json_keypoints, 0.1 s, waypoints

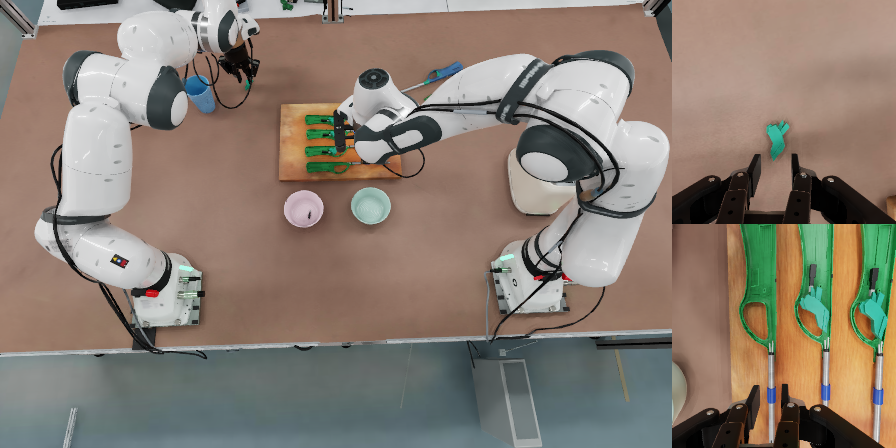R 352 -72 59, -1 1 -100, 100 2 -1, 25. L 681 321 45, 0 0 -100, -19 -98 0, 34. Camera -230 25 1098, 33 0 -94, -4 -100 -1
{"right": {"points": [352.4, -72.8, 178.7, 329.1, -72.1, 58.8, 374.3, -71.1, 58.6]}, "left": {"points": [681.6, 321.3, 165.0, 675.9, 294.9, 45.1, 686.2, 347.5, 45.0]}}

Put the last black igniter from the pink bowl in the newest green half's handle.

{"right": {"points": [290.7, -17.3, 227.0, 270.1, -28.2, 107.1, 310.5, -7.5, 106.9]}, "left": {"points": [681.6, 321.4, 165.2, 675.9, 294.9, 45.2, 686.3, 347.6, 45.1]}}
